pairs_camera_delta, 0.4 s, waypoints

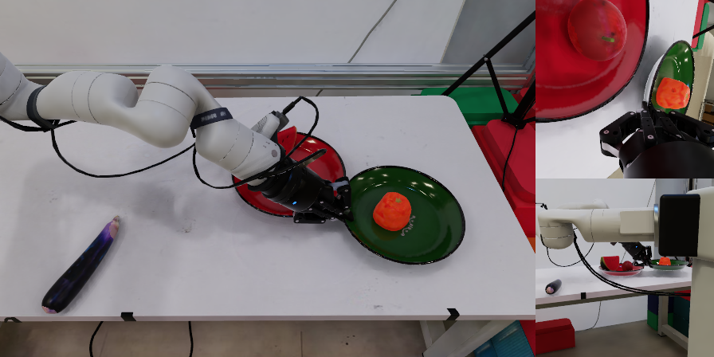R 146 70 687, 73 41 55, 68 -51 -53, 6. Camera 627, -2 -65 -76

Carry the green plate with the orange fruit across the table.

position x=-94 y=-89 z=+4 rotation rx=+0.7 ry=-6.9 rz=-7.9 grip=-6
